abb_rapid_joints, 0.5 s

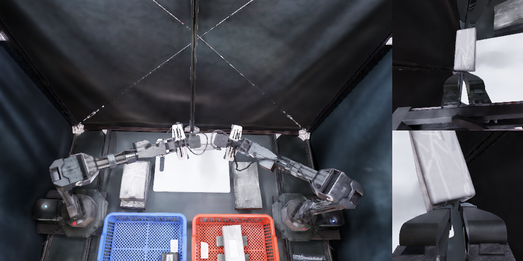R joints -40 -6 32 -18 16 -19, 307 -125 184, 53 52 -68, 84 -23 48, 0. L joints 28 13 8 31 26 2, 303 3 185, 52 -53 -67, -85 -20 -49, 0. Camera -211 -1 1255, 46 -2 -89, 1 -100 3
T_ROB_R: MoveAbsJ [-39.7,-5.9,31.7,-18.3,16.5,-18.9], vmax, fine, tool0;
T_ROB_R: g_MoveTo 0.0;
T_ROB_L: MoveAbsJ [28.1,12.5,7.8,30.6,25.8,2.1], vmax, fine, tool0;
T_ROB_L: g_MoveTo 0.0;

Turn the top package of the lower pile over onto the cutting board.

T_ROB_R: MoveAbsJ [-33.3,4.2,27.9,-80.0,10.5,39.7], vmax, fine, tool0;
T_ROB_L: MoveAbsJ [29.6,8.5,21.4,64.4,15.8,-25.6], vmax, fine, tool0;
T_ROB_L: g_MoveTo 0.6;
